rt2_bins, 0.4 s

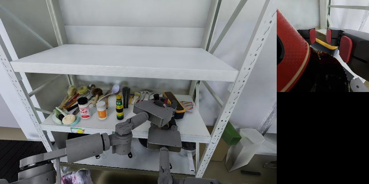R 858 -179 30, 99 -15 -3, -15 -99 -1, 50. L 840 -210 144, 76 -60 -24, -62 -78 -5, 37. Base. Camera 130 0 625, 87 0 -50, 0 -100 1

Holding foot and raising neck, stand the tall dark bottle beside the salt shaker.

0 128 128 128 128 128 128 142 128 128 127 128 128 128 155 128 128 128
